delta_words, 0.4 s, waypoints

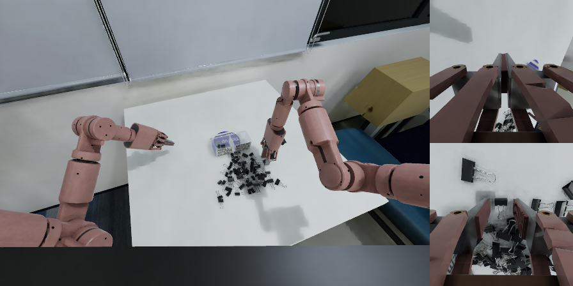R 208 629 461, 0 100 0, 16 0 -99, 31. L -189 581 510, 46 74 48, 52 -67 53, 0. Base. Camera 658, 0 75 66, 100 1 0

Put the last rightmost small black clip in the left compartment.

R right 1 down 10 tipaway 0 close 1 L right 0 tipaway 0 B500500500
